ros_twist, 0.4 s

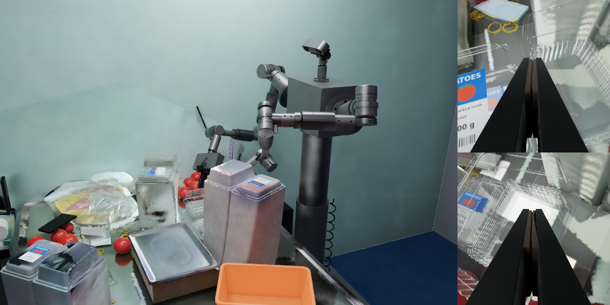R 485 -132 141, 48 49 -73, 47 -84 -26, 0. L 474 -16 136, 77 -12 -63, -21 -98 -7, 0. Camera 976 1617 969, -32 -88 -34, -94 34 0

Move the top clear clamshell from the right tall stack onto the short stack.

right_twist: {linear: {x: 0.004, y: 0.001, z: -0.024}, angular: {x: 0.00, y: 0.00, z: 0.00}}
right_gripper: {position: 0.000}
left_twist: {linear: {x: 0.005, y: 0.000, z: -0.024}, angular: {x: 0.00, y: 0.00, z: 0.00}}
left_gripper: {position: 0.000}
